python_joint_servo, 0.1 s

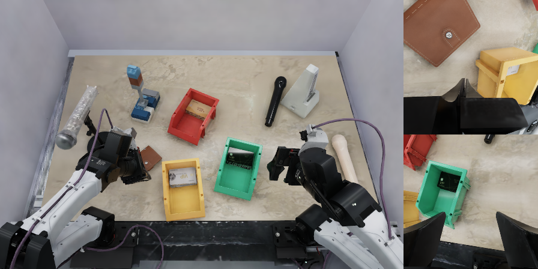R joints 34 24 36 -51 17 29, 166 -228 168, 78 18 -60, 6 -97 -22, 86. L joints -20 54 27 -33 10 -36, 176 188 62, 40 -33 -85, 13 -90 41, 0. Camera -163 15 958, 48 0 -88, 0 -100 0
right.servo_j([0.594, 0.411, 0.621, -0.882, 0.299, 0.510])
right.gripper.move(0.086)
left.servo_j([-0.355, 0.945, 0.473, -0.579, 0.168, -0.634])
left.gripper.move(0.000)

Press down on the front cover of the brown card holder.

left.servo_j([-0.396, 1.103, 0.443, -0.383, 0.217, -0.601])
